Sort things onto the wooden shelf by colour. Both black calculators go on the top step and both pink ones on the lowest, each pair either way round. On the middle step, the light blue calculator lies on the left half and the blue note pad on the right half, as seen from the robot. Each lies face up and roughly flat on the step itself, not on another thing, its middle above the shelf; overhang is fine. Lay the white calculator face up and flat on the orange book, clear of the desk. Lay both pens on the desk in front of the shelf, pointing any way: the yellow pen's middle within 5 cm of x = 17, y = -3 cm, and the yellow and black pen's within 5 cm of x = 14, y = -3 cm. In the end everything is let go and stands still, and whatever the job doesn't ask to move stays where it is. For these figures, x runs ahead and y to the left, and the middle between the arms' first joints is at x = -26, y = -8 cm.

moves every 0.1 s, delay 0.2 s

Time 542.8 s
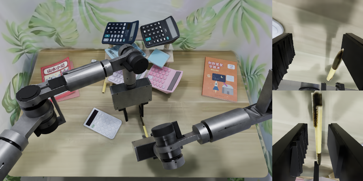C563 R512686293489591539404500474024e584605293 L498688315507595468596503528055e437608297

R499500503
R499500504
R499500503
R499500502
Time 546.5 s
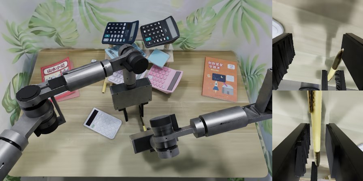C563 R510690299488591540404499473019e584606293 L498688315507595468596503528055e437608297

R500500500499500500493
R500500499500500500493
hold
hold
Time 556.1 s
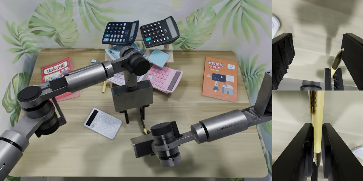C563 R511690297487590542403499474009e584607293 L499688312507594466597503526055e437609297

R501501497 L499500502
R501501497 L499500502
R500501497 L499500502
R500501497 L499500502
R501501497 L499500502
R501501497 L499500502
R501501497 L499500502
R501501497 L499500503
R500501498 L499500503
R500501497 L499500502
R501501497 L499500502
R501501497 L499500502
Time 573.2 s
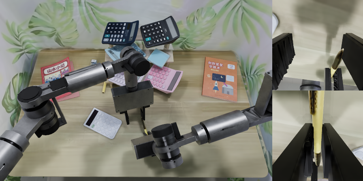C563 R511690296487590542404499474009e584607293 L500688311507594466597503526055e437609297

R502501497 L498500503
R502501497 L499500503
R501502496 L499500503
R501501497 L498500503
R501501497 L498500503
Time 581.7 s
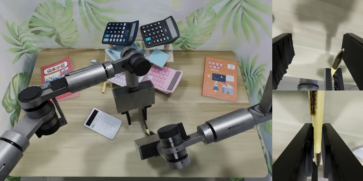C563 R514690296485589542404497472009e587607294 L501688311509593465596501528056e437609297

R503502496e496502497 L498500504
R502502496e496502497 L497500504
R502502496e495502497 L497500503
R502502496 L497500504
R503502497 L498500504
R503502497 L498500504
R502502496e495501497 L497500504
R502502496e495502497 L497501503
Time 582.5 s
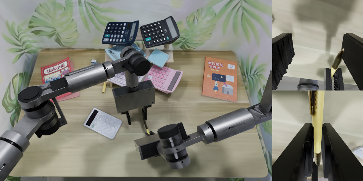C563 R514690296485589542404497472009e587607294 L501688311509593465596501528056e437609297

R502502496e495502497 L498500503
R503502496e496502497 L497500504
R503502496e496502497 L497500504
R502502497e495502497 L498500504
R502502497e495502497 L498500504
R502502496e495501497 L497500504
R503502496e495502497 L497500504
R503502496e496502497 L497500503
R502502496e495502497 L497500504
R502502497e495502497 L498500504
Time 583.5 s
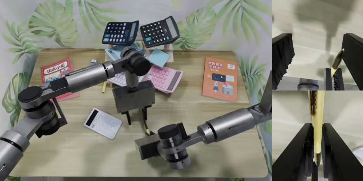C563 R514690296484589542404497472009e587607295 L501688311509593465596501528056e437609297

R503502497e495502497 L498500504
R503502496e495502497 L497500504
R502502496e495502497 L497501503
R502502496e495502497 L497500503
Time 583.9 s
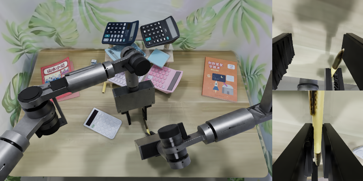C563 R514690296484589542404497471009e587607295 L501688311509593465596501528056e437609297

R503502496e495502497 L497500504
R503502497e495502497 L498501504
R502502497e495502497 L498500504
R502502496e494502497 L497500504
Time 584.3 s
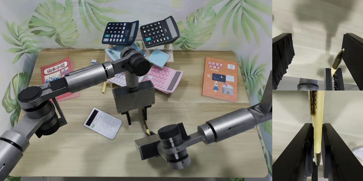C563 R514690296484589542404497471009e587607295 L501688311509593465596501528056e437609297

R503502496e495502497 L497500504
R503502497e495502497 L497500504
R502502497e495502497 L497500504
R502502496e494502497 L497500504
R503502496e495502497 L497500504
R503502496e495502497 L497501503
R502502497e494502497 L497501504
R502502497e494502497 L497500504
R503502497e495502497 L498500504
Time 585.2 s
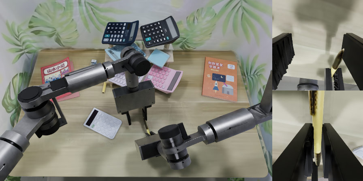C563 R514690296484589542404497471009e587607295 L501688311509593465596501528056e437609297

R503502496e495502497 L498500504
R503502496e494502497 L497500504
R502502496e494502497 L497500504
R502502496e494502497 L497500503
R503502496e495502497 L497500504
R503502497e495502497 L497500504
R503502497e494502497 L497500504
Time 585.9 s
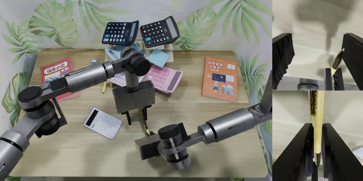C563 R514690296484589542404497471009e587607295 L501688311509593465596501528056e437609297

R503502496e494502496 L497500504
R503502496e494502496 L497501504
R502502496e494502496 L498501504
R502502496e494502496 L497500504
R503502496e494502496 L497500504
R503502496e494502497 L497500503
R503502496e494502496 L497500504
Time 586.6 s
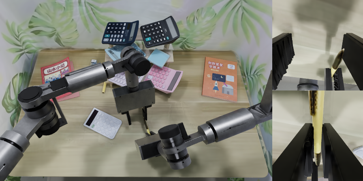C563 R514690296484589542404497471009e587607295 L502688311509593465596501528056e437609297

R503502496e494502496 L497501504
R502502496e494502496 L497500504
R502502496e494503496 L497500504
R503502496 L497501504
R503502497 L497500504
R503502497 L497500504
R502502496 L497500504
R502502496 L497500504
R503502497 L497501504
R503502497 L497501504
R502502496 L497500504
R502502496 L497500504
R503502497 L497500504
R503502497 L497500504
R503502496 L497501504
R502502496 L497501504
R502502497 L497500504
R503502497 L497500504
R503502496 L497500504
R502502496 L497500504
R502502497 L497501504
R503502497 L497501504
R503503496 L497500504
R503502496 L497500504
R502502497 L497500504
R502503496 L497500504
R503502496 L497501504
R503502497 L497500504
R503502497 L497500504
R503502496 L497501504
R503502496 L497500503
R503502497 L497500503
R502502496 L497501504
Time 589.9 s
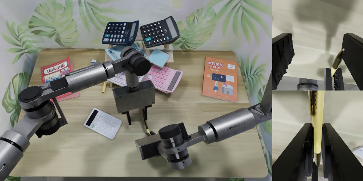C563 R514689296484589542404497471009e588607295 L502688311509593465596501528056e438609297

R502502496 L497500504
R503502497 L497500504
R503502496 L497501504
R503502496 L497500504
R503502497 L497500504
R502502497 L497501504
R503503496 L497500504
R503503496 L497500504
R502502497 L497501504
R503502497 L497500504
R503502496 L497500504
R503502496 L497501504
R503502496 L497500504
R503502496 L497500503
R502502497 L497501504
R502502497 L497500504
R503502496 L497500504
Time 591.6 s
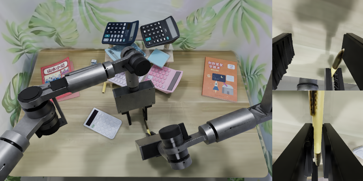C563 R514689296484589542404497471009e588607295 L502688311509593465596501528056e437609297

R503502496 L497501504
R503502496 L497500504
R502502496 L497500504
R502502497 L497501504
R503502497 L497500504
R503502496 L496500504
R503502496 L497501504
R503503496 L497500504
R502502497 L497500504
R502502497 L497501504
R503502496 L497500504
R503502496 L497500504
R503502496 L497501504
R503502496 L497500504
R503502496 L497500504
R502502497 L497501504
R502503496 L496500504
R503502496 L497500504
R503502497 L497501504
R503502497 L497500504
R503502496 L497500503
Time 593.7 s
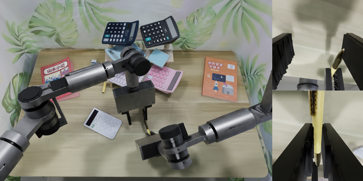C563 R514689296484589542404497471009e588607295 L502688311509593465596501528056e437609297

R503502496 L497501504
R503502497 L497501504
R503502496 L497500504
R503502496 L497500504
R502502497 L497500504
R502502496 L497500504
R503502496 L497501504
R503502497 L497501504
R503503496 L497500504
R503503496 L496500504
R502502497 L497500504
R502502496 L497501504
R503502496 L497501504
R503502497 L497500504
R503502497 L497500504
R503502496 L497500504
R503502496 L497500504
R503502497 L497501504
R502502496 L497501504
R502502496 L497500504
R503502496 L497500504
R503502496 L497500504
R503502497 L497501503
R503502497 L497501503
R503502496 L497500504
R503502496 L496500504
R502502496 L496500504
R502503496 L497501504
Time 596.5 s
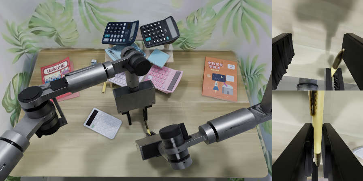C563 R514689295484589542404497471009e588607295 L502688311509593465596501528056e437609297

R503503497 L497501504
R503502497 L497500504
R503502497 L497500504
R503502497 L497500504
R501501498 L497500504
R499501499 L497501504
R498502499 L497501504
R499502499 L497500504
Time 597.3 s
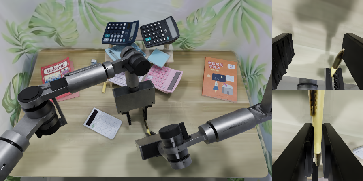C563 R514690296484589542404497471009e588607295 L502688311509593465596501528057e437609297

R499501499 L497500504
R499501499 L498500503
R499501499 L498500503
R499501499 L498500503
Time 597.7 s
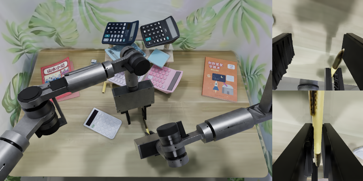C563 R513690296485590542404497472009e587607294 L501688312508594466596501528057e437609297

R499501499 L498500503
L498500503
R500501499 L498500502
R499501499 L499500502
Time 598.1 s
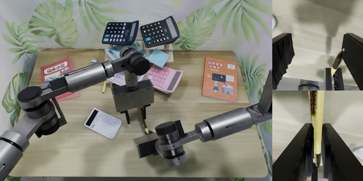C563 R513690297486590541404498472009e586607294 L500688312508594466596502528057e437609297

R499501499 L499500502
L499500502
R499500499 L498500502
L499500502
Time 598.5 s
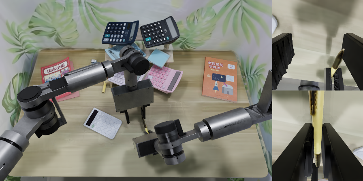C563 R512690297486590541404498472009e586607294 L500688312508594466596502528057e437609297

R499501499 L499500502
R499501500
R499500500
R499500499500499499516
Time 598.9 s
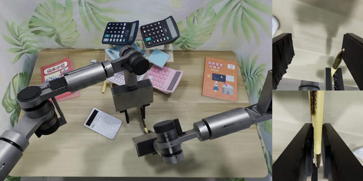C563 R512690297486590541404498472009e585607294 L499688313507594467596502527056e437609297

R500501498500499499516
hold
hold
hold
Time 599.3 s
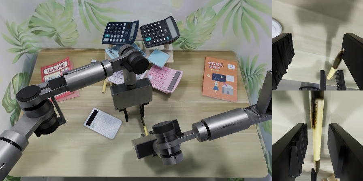C563 R512691295487591539404499471025e585607293 L499688314507594468596502528056e437609297

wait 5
R500494499
R500488498
R500486497
R500490498
R501490499
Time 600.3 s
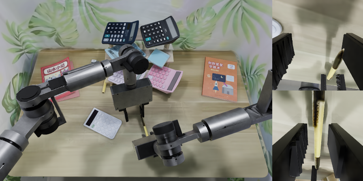C563 R512689294488591539405500470025e585606294 L499688314507594468596502528056e437609297

R502487500
R502486500
R502486500
R502486500
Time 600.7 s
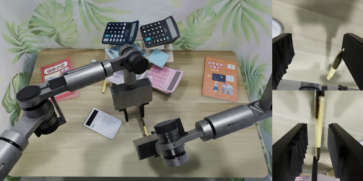C563 R513684294488591539405500470025e585603295 L499688314507594468596502528056e437609297

R501492500
R505495501
R510494503498501500500
R511494504
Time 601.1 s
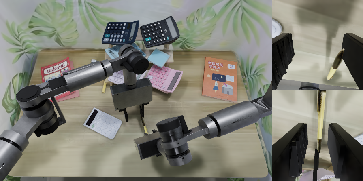C563 R514679294487591539405500470025e586600296 L499688314507594468596502528056e437609297

R512494504499501500500
R512494503498501500500
R511494504
R512494504499501499500e509490505 L500499501
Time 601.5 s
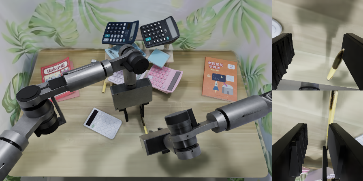C563 R519677295488592537404499471025e591598299 L499688314507594468596502528056e437609297

R512494504498501499500e510489505 L500499501501501500500
R511493504 L500499502
R512493504499501500500 L499499502
R512494504498501500500 L499499502501501500500
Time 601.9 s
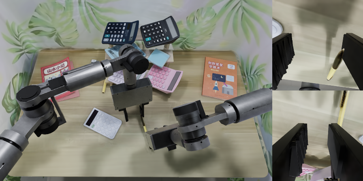C563 R524674297489593535404499473025e595595301 L499688314507595468596502527056e437608297

R512494504 L500499502
R512494504499501499500 L499499502501501500500
R511494503498501499500 L499499502
R511494503 L499498503502502500500
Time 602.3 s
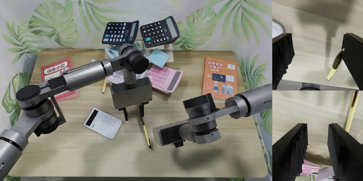C563 R529671298490594533404499474025e601593303 L498687315506595469596502526056e437608297

R512495504498501500500 L499498503502503500500
R512495504 L499498503502502500500
R513495504499501499500 L500497504502502500500
R513495504498501499500 L499497504
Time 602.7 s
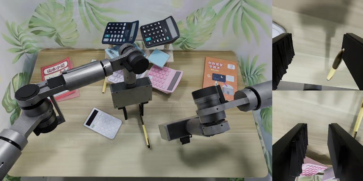C563 R535669299491595530403499475025e606591304 L498687316506595471597501523056e436608298

R512495504 L499498504502502500500
R512495504499501500500 L499498504503502500500
R510496503e510489502 L499498503
R510498504498500500500e511490501 L499498504502502500500
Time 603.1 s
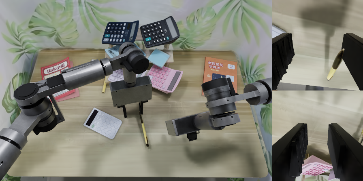C563 R540667301493596528403499476025e611589305 L497686318505596473598501521056e436607298

R513499504498501499500 L499497505502503500500
R514500504 L499497505502503500500
R514500504498501500500 L499497505503502500500
R514500504 L498497505503502500500
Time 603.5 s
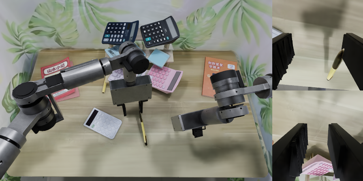C563 R544665303493596526403499477025e616586306 L497685319504597476598500518056e435606298

R513500504498501499500 L498497505502503500500
R513500503 L499497505502503500500
R508500502e508492500 L499498503
R508500502499501500500e508491500 L499498504502501500500
